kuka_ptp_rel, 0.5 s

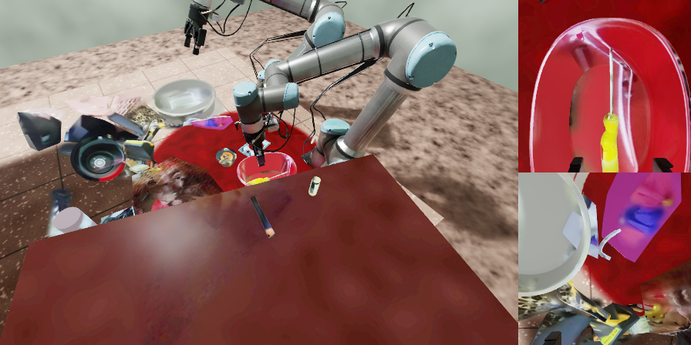R joints 46 -126 110 -94 -71 -41, 374 -304 419, 46 2 -89, 0 100 2, 88. L joints 60 -104 123 -100 -92 -10, 347 195 181, -14 5 -99, 34 94 0, 56. Camera 693 720 874, -34 -53 -78, -84 55 0

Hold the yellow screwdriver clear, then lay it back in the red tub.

L: PTP_REL {A1 -0.96, A2 0.61, A3 11.30, A4 -18.39, A5 1.17, A6 -1.60}
L: GRIP(55.6)
